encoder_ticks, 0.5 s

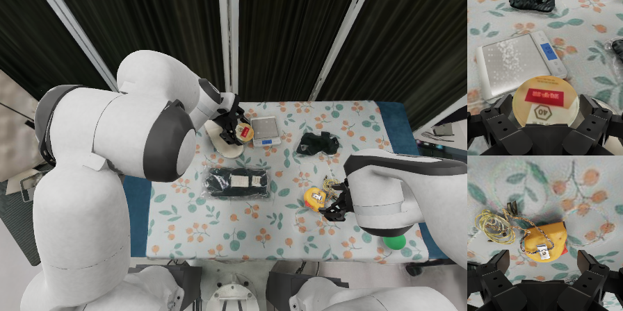R joints 16 -12 -26 -173 66 160 4, 301 -275 75, 22 36 -91, -84 54 0, 84. L joints -15 38 2 -111 -61 129 93, 548 4 27, -14 -65 -75, -98 21 0, 85. Camera 86 17 859, 40 2 -91, 6 -100 0
2227,1913,1753,82,2799,3872,2095,84,1882,2475,2071,783,1352,3517,3105,85

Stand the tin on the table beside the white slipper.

2227,1913,1753,82,2799,3872,2095,85,1882,2472,2071,781,1353,3516,3103,31
